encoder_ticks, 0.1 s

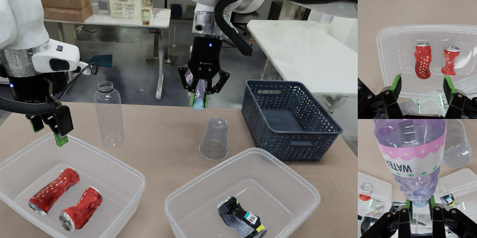R joints 41 19 -14 -86 18 88 26, 472 -63 205, -35 8 -93, 1 -100 -9, 30. L joints -32 -36 7 -147 7 112 4, 336 276 191, 0 0 -100, -51 -86 0, 69. Camera -83 20 573, 79 -5 -61, -1 -100 6
2517,2264,1885,1072,2249,3047,2348,30,1683,1636,2133,380,2132,3323,2096,69

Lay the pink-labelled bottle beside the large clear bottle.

2533,2306,1900,1125,2249,3036,2387,0,1684,1636,2133,380,2131,3323,2096,69
